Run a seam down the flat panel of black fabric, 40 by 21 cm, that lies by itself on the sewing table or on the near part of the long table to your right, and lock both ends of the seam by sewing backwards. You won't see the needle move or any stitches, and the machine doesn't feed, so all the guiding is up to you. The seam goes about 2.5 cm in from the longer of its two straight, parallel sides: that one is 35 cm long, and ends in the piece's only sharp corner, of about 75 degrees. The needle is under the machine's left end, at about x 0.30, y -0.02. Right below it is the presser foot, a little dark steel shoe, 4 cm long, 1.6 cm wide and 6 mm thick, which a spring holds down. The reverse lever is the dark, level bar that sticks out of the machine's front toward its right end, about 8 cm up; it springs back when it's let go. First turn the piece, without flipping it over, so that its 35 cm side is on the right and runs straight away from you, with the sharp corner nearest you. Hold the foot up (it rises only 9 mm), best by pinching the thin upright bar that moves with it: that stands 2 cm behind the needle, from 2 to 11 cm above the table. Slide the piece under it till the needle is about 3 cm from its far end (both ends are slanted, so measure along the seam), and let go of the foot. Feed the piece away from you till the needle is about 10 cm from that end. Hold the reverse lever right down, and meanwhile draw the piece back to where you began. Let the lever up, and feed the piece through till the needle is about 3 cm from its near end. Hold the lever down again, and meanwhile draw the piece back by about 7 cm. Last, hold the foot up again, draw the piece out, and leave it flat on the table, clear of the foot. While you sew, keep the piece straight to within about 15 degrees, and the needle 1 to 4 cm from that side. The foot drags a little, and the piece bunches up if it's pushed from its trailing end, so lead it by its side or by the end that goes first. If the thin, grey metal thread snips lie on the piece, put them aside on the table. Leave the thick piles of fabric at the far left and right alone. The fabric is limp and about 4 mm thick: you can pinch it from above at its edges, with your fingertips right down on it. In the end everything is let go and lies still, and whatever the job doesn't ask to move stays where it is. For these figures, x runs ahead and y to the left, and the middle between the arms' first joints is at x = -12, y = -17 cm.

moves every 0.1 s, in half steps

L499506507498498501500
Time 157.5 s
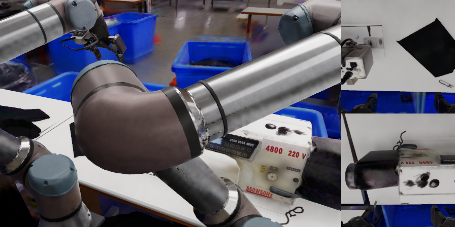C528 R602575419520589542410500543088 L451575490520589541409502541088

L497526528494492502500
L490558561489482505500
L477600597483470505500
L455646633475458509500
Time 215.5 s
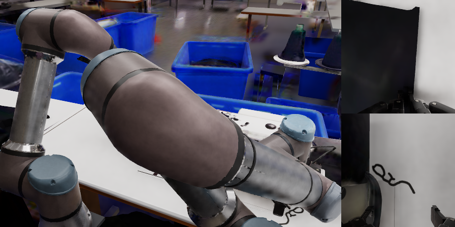C528 R584662408510598520459522411088 L471674539527596487412529536009

R497514499
R499514498
R497514499
R497514499
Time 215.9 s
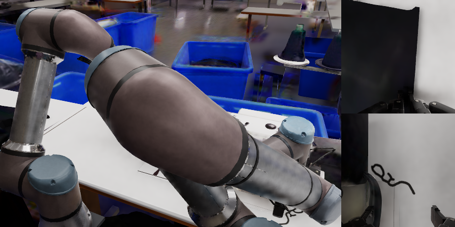C528 R584663408510597520459522411088 L471674539526596487412529536009

R497512499
R497512499
R497512499
R497512499
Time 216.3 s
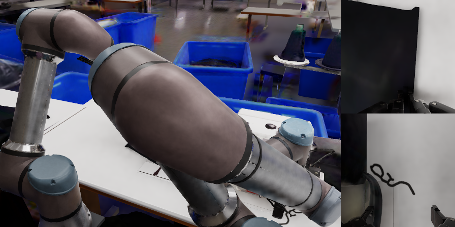C528 R584664408510597520459522411088 L471675539526596487412529536009

R497510497
R498510496
R498510496
R498512496
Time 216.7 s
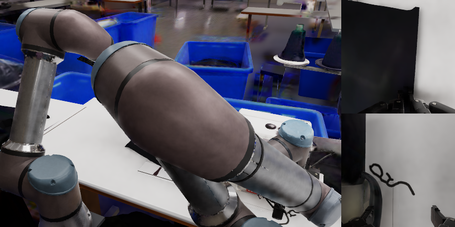C528 R584665408510597520459522411088 L471675539526596487412529536009

R499512498
R499510498
R497506499
R497504499
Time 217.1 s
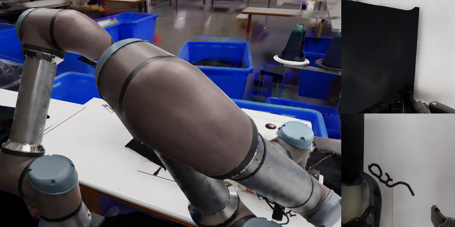C528 R584666408510597520459522411088 L471675539526596487412529536009

R497504499
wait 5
L495500489502502499492
L490498478502504499492
L486500467504508498492
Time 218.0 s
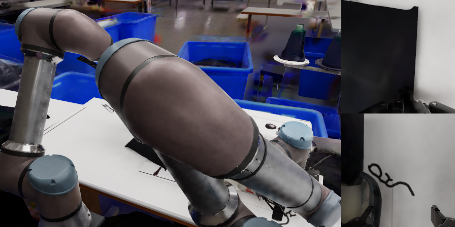C528 R584666408510597520459522411088 L470674538527596488412529537009

L481500460504510498492
L480500459504510498492
L481500460504510498492
L481500462503508501492
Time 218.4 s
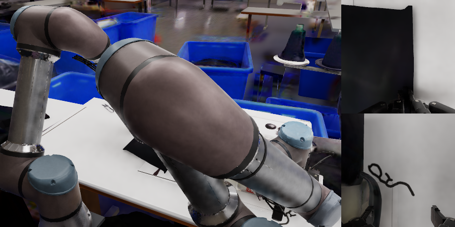C528 R584666408510597520459522411088 L468674533527596488414529541009

L483502466503506501492
L485502470
L487502471
L489502474
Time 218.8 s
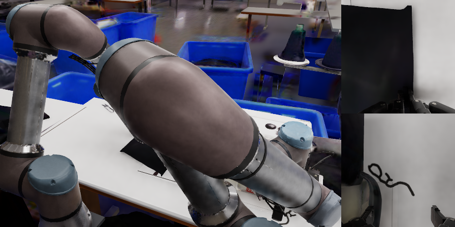C528 R584666408510597520459522411088 L466674530527596489414529543009

L490502476
L490502478
L491502480
L492502482
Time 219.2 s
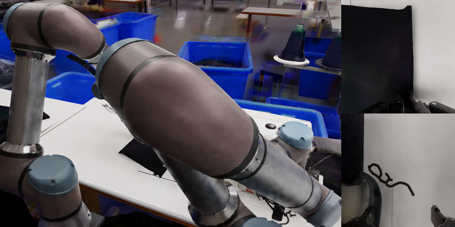C528 R584666408510597520459522411088 L465674527526596489414529543009

L493502483
L494502485
L494502487
L494500487
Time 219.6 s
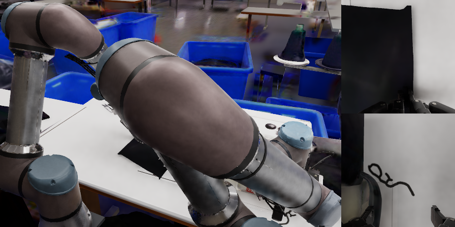C528 R584666408510597520459522411088 L465674526526596489414529543009

L495500489
L495500489
L495502489
L496502491
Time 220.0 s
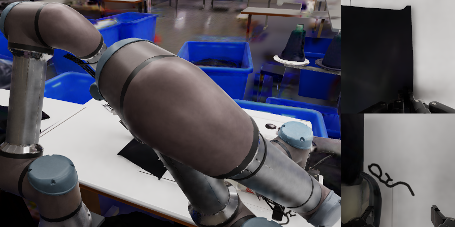C528 R584666408510597520459522411088 L464674525526596489414529543009

L496502491
L496502491
L496502491
L496502491
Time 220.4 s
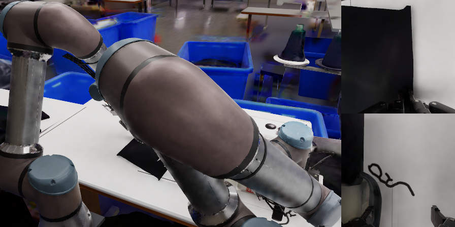C528 R584666408510597520459522411088 L464674524526596489414529543009

L496502491
L496502491
L496502491
L497502493
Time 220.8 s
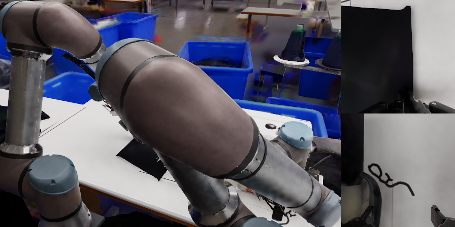C528 R584666408510597520459522411088 L463674523526596489414529543009

L498502494
hold
hold
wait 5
R493456488
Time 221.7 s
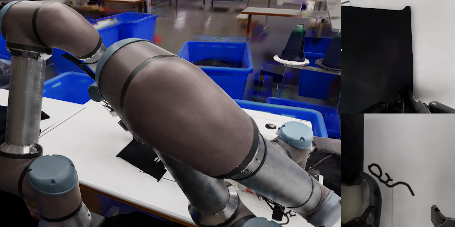C528 R584666408510597520459522411088 L463674522526596488414529543009

R488410477
R481374476499496498460
R473352477499490498460
R464346483498486496460
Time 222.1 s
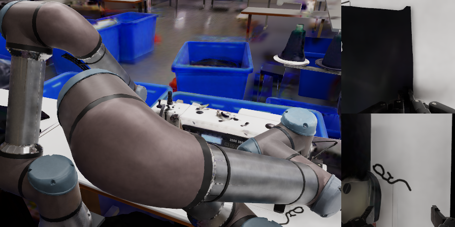C528 R582654406509598520461522411081 L463674522526596488414529543009

R459344487498482496490
R458344488498480496460
R457342491498480496469
R457342491498480496479
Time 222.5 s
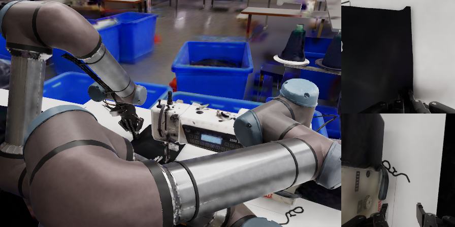C528 R577635405509598520468522408042 L463674522526596488414529543009

R457342491498480496479
R466380493498484496491
R476418495499490498500
R486454497499494498500
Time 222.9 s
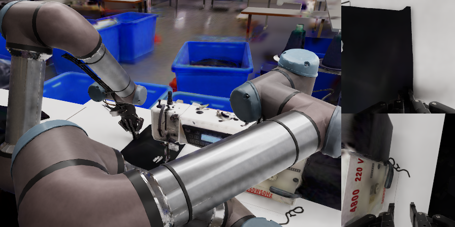C528 R573620404509598520474522406027 L463674522526596488414529543009

R493476499
R497488499
R499494498
hold
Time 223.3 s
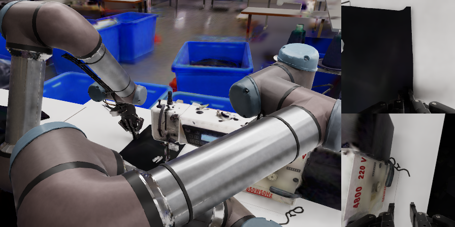C528 R573618404509598520475522405027 L463674522526596488414529543009

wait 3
R501498502
R500488511499496503500
R501472523498490505500
R502452540498484510500
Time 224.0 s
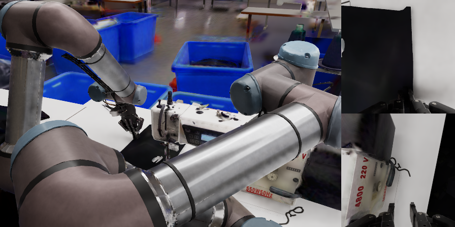C528 R573616404508598520477521405027 L463674522526596488414529543009

R504432559497476512500
R506416580495470518500
R509404601494464520500
R511400626491458524500
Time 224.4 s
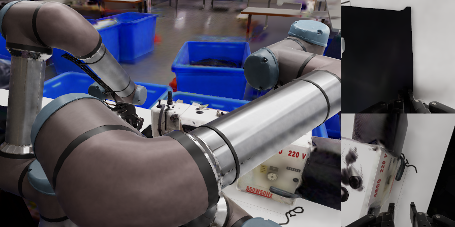C528 R574606413500598518487518403027 L463674522526596488414529543009

R509402651489454524500
R507412676488450527500
R497426700486446528500
R487446721484444529500
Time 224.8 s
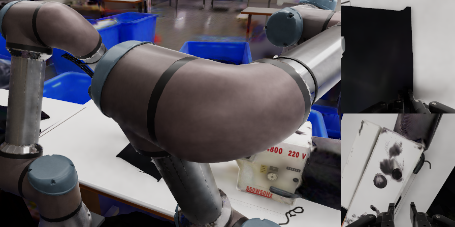C528 R575595432486598512505513401027 L463674522526596488414529543009

R471470739482444530500
R453496752482442528500
R455508696485456522500
R438530699485456522500
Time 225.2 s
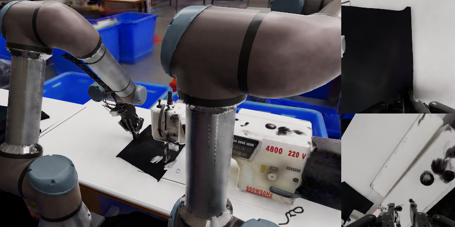C528 R571592460474597501526508404027 L463674522526596488414529543009

R419552699483458521500
R397574710481454521500
R412566665486464517500
R396582663486464517500
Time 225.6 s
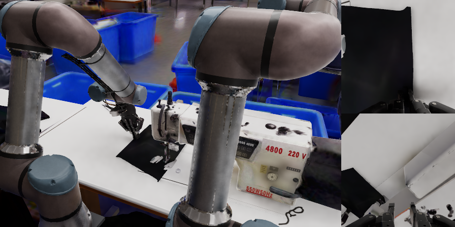C528 R562598483467594489542504409027 L463674522526596488414529543009

R383596653483464516500
R367610651483464516500
R357620643483464516500
R358622625482466514500
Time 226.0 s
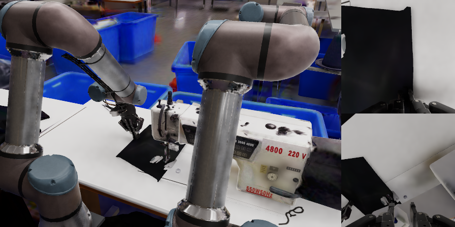C528 R547610501463590478554502416027 L463674522526596488414529543009

R367614601486470513500
R388598577487476510500
R414574553490482507500
R443550534493488505500
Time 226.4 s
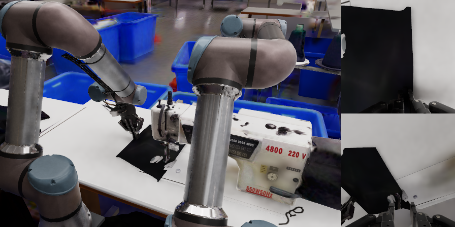C528 R534621511462587469563500422027 L463674522526596488414529543009

R467532519497494503500
R481518511
R489510505
R494506502
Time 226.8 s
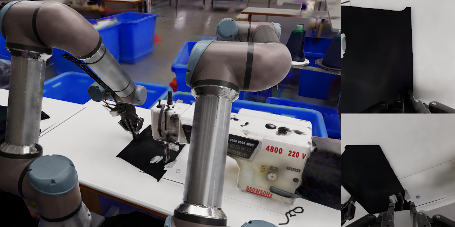C528 R531624513462587468564500424027 L463674522526596488414529543009

R496506502
R496504502
R497504499
hold
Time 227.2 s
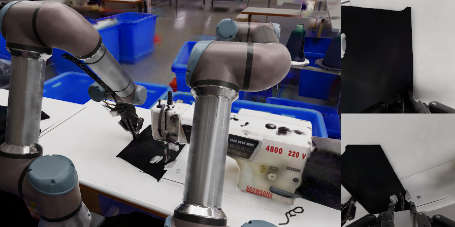C528 R530624513462587468565500424027 L463674522526596488414529543009

hold
hold
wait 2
R484528489492494506500
R442602458475484522500
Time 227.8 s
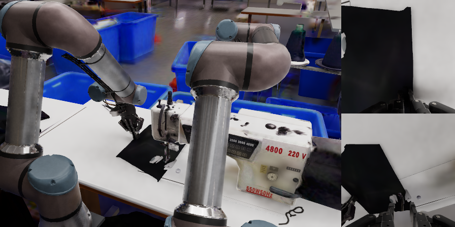C528 R530626512461586467565500424027 L463674522526596488414529543009

R387688412452474545500
R396676417455476541500
R364716378441474556500
R397660403456482543500
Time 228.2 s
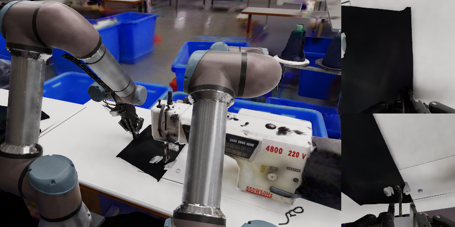C528 R517647502452570447573498431027 L463674522526596488414529543009

R386668384449484548500
R400642395456488543500
R425604419466492532500
R450568445478496520500
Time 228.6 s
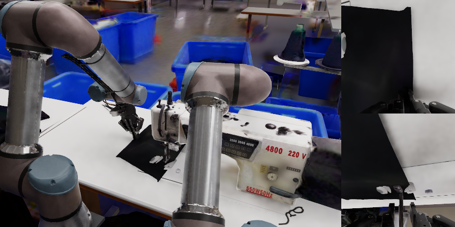C528 R505664490445550434577499436027 L463674522526596488414529543009

R474538470488498512500
R487520484494500507500
R494510492
R497506497
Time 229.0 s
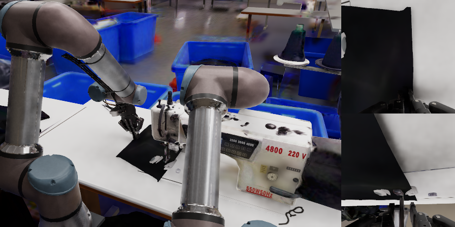C528 R503667487443546432577500436027 L463674522526596488414529543009

hold
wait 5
R499498498
R495498493
R493500490
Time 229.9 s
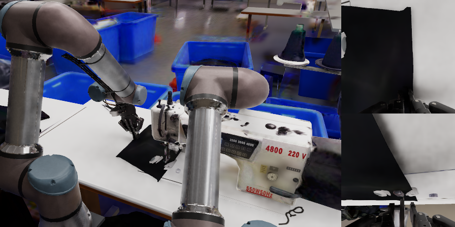C528 R503668487443545431577500436027 L463674522526596488414529543009

R491500489
R491498489
R491498489501498497500
R491498489
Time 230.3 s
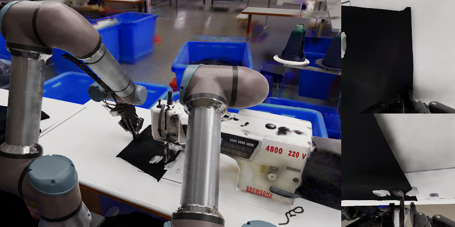C528 R502668486443545431577500436027 L463674522526596488414529543009

R492498491
R492500491
R494500492
R494500492
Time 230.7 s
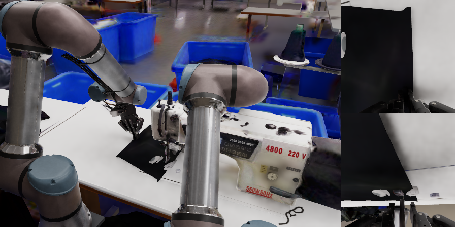C528 R501668485444546431577499436027 L463674522526596488414529543009

R494498492
R494498492
R494498492
R492498492
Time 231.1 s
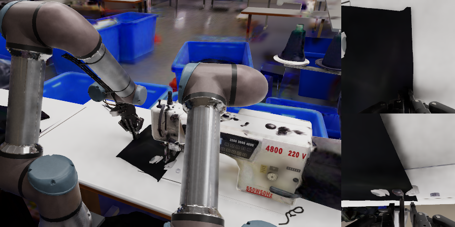C528 R500668484444546431577499437027 L463674522526596488414529543009

R492498492
R492498492
R492498492
R495498493
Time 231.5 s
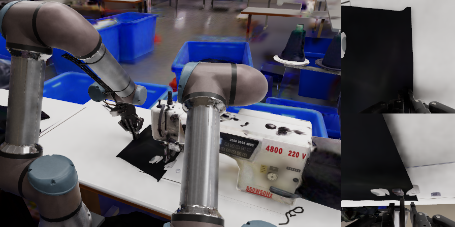C528 R500668483444546431577499437027 L463674522526596488414529543009

R496498495
R498498496
hold
R499498498500500500474
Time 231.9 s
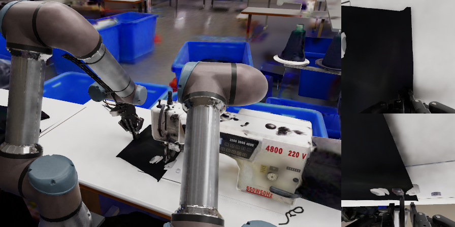C528 R499668483444546431577499437027 L463674522526596488414529543009

R499500498500500500474
R500500500500500500474
hold
R500500500500500500488
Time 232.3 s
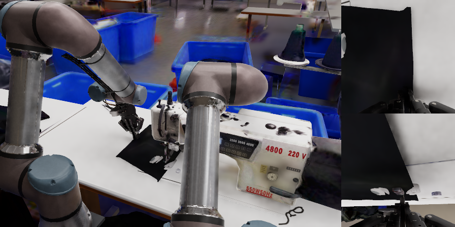C528 R499668483444546431577499436009 L463674522526596488414529543009

R500500500500500500492
R500500500500500500492
R500500500500500500492
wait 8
R500494500
R500486500
R500486500
R500488500
R500490500
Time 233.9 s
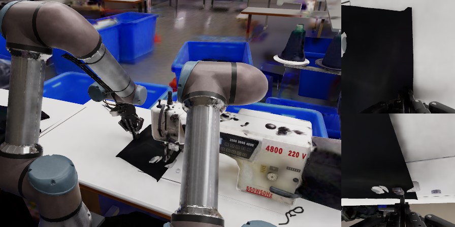C528 R499667483444546431577500436009 L463674522526596488414529543009

R500494500
R500496500
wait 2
L455500526502498504492
L367500565502494510492
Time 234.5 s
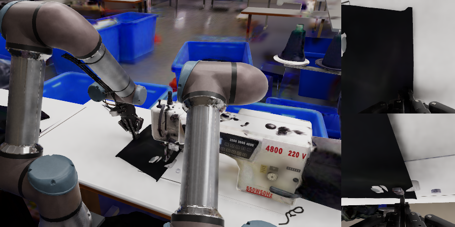C528 R499667483444546431577500436009 L462674523526596489414528543009

L320500583502492514492
L339500572503494512492
L382500549502496510492
L431500528501498506492
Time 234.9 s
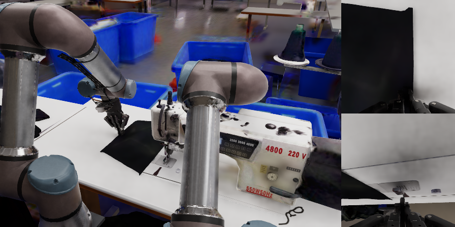C528 R499667483444546431577500436009 L444674531521597490412523541009

L464500513
L483500507
L493500503
hold
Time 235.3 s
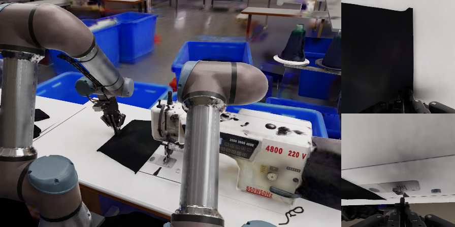C528 R499667483444546431577500436009 L440675533520597490411522541009

hold
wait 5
R500502500
R500508500 L502502499
R500508500500500500518 L500502500500500500522
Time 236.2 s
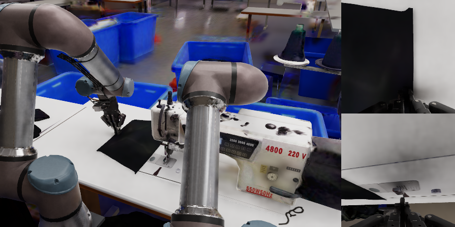C528 R499667483444546431577500436009 L440675533520597490411522541009

R500508500500500500518 L500502500500500500522
R500506500500500500518 L500502500500500500522
R500506500500500500518 L499502498500500500522
R500504500498500501509 L499500498500500500512
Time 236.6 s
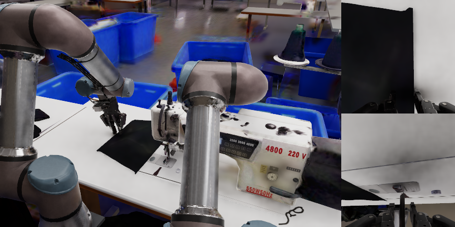C528 R499667483444546431577500437027 L440675533520597490411522541031

hold
hold
hold
hold
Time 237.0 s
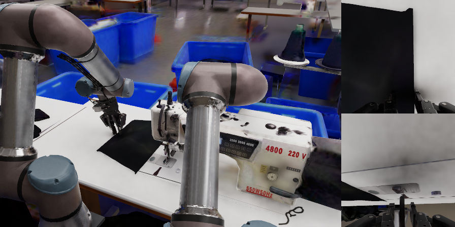C528 R499668483444546431577499437027 L440675533520597490411522541031

hold
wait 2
R508496509 L499492503
R514492518 L496486502
R522490525 L495480504
